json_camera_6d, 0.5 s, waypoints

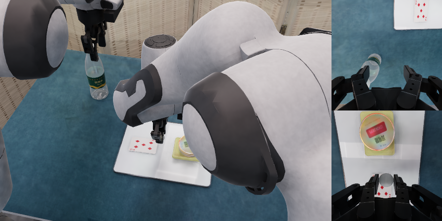R -14 68 954, -1 67 75, -20 73 -65, 27. L -199 -179 970, -1 67 74, -19 73 -66, 62. Camera 851, 0 -67 -74
{"right": {"position": [-0.014, 0.068, 0.954], "rotation": [0.979, 0.155, -0.131, -0.203, 0.730, -0.653], "gripper": 0.027}, "left": {"position": [-0.199, -0.179, 0.970], "rotation": [0.983, 0.142, -0.119, -0.185, 0.731, -0.657], "gripper": 0.062}}

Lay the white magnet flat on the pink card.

{"right": {"position": [-0.065, 0.070, 0.988], "rotation": [0.979, 0.155, -0.135, -0.205, 0.729, -0.653], "gripper": 0.000}, "left": {"position": [-0.225, -0.212, 0.981], "rotation": [0.981, 0.141, -0.130, -0.192, 0.729, -0.657], "gripper": 0.062}}
